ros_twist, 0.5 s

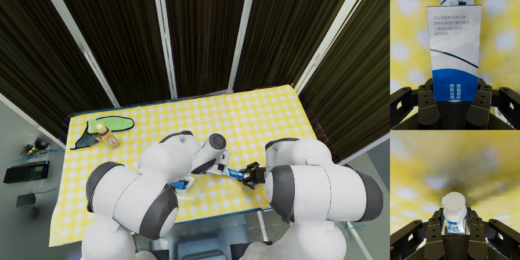R 366 -230 26, 26 62 -74, -92 38 0, 34. L 434 -45 36, 8 13 -99, -95 32 -3, 51. Camera 64 15 1110, 47 -3 -88, -7 -100 -1

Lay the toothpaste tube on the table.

right_twist: {linear: {x: -0.018, y: -0.053, z: 0.026}, angular: {x: 0.00, y: 0.00, z: 0.00}}
right_gripper: {position: 0.000}
left_twist: {linear: {x: 0.010, y: 0.033, z: 0.026}, angular: {x: 0.00, y: 0.00, z: 0.00}}
left_gripper: {position: 0.051}
